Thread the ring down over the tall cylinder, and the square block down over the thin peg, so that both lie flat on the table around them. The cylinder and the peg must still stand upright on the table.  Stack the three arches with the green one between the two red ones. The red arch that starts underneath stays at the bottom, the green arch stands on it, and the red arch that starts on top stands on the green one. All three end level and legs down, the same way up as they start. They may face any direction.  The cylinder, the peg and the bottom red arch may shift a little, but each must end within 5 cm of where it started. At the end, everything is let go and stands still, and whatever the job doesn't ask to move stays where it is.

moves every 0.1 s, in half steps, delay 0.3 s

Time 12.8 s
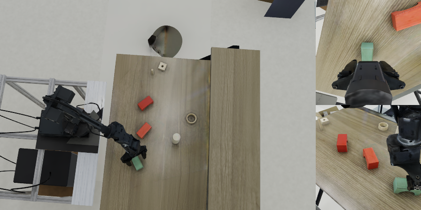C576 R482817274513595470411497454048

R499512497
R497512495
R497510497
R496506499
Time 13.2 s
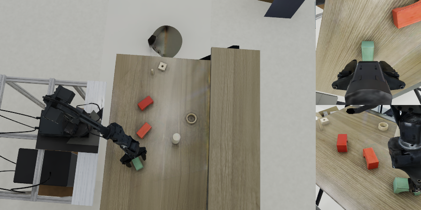C576 R482817273516594469411500454048

hold
hold
hold
R505478504502498501500
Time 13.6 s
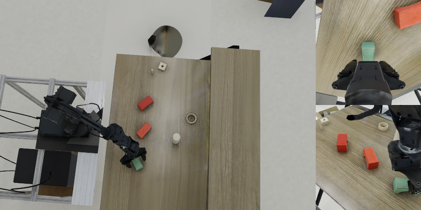C576 R482819273516594469411500454048

R513456513503494499500
R517468539510490508500
R519488563516488516500
R515500557514488515500
R517498558514488515500
R516502568519486521500
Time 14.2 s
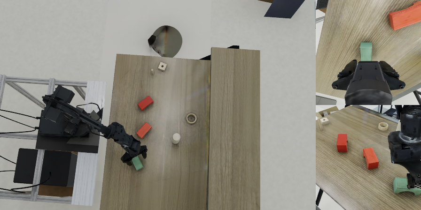C576 R483816277512596474412498452048

R517502564515486518500
R517500564515486518500
R516500573519486521500
R516500566517488518500
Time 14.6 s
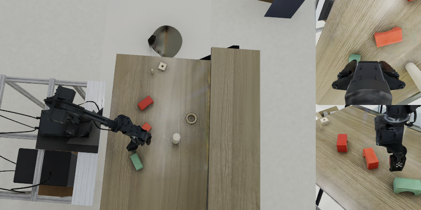C576 R486816288504599485416495445048

R515500564515486518500
R515500570519484521500
R514500566517486518500
R514500566517486518500
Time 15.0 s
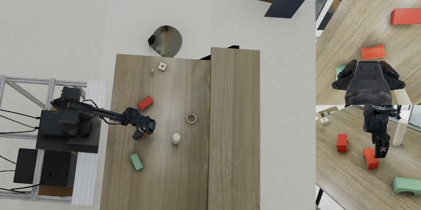C576 R489816300492600496421491439048

R514500572519486521500
R513500565515486518500
R513502565517486518500
R514500572520484521500
